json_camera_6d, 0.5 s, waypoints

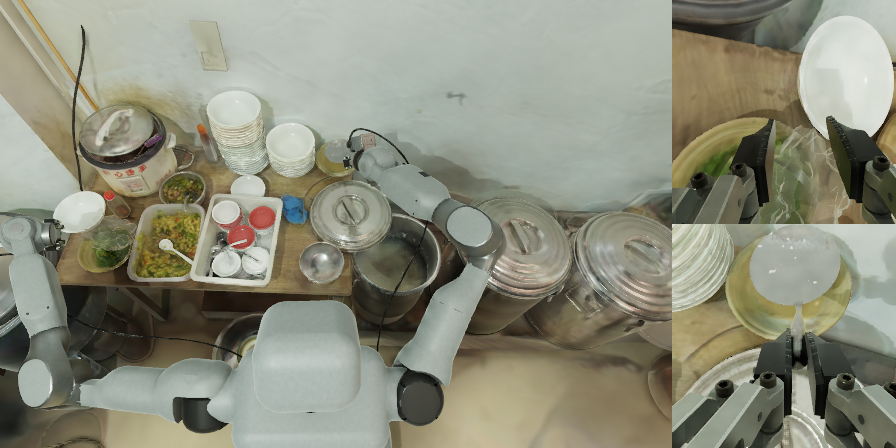R 49 -219 1346, -19 -16 97, 96 -22 15, 12. L -851 33 1216, -32 2 95, -7 -100 0, 32. Camera 1246, 3 -50 -87
{"right": {"position": [0.049, -0.219, 1.346], "rotation": [-0.189, -0.961, -0.201, 0.963, -0.222, 0.154], "gripper": 0.012}, "left": {"position": [-0.851, 0.033, 1.216], "rotation": [-0.945, 0.065, -0.320, -0.068, -0.998, -0.004], "gripper": 0.032}}

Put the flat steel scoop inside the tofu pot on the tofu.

{"right": {"position": [0.139, -0.074, 1.251], "rotation": [0.099, -0.992, -0.079, 0.995, 0.101, -0.015], "gripper": 0.000}, "left": {"position": [-0.851, 0.033, 1.216], "rotation": [-0.945, 0.066, -0.319, -0.068, -0.998, -0.005], "gripper": 0.033}}
